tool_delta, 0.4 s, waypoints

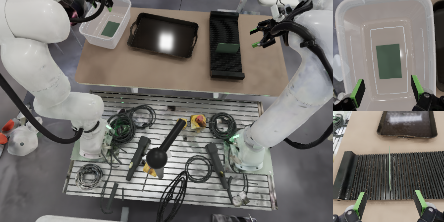R 460 765 724, -79 62 3, 5 2 100, 84. L -337 748 915, 8 96 26, 96 -1 -28, 84. Camera 904, 2 93 38, 100 -2 0

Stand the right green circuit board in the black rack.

done
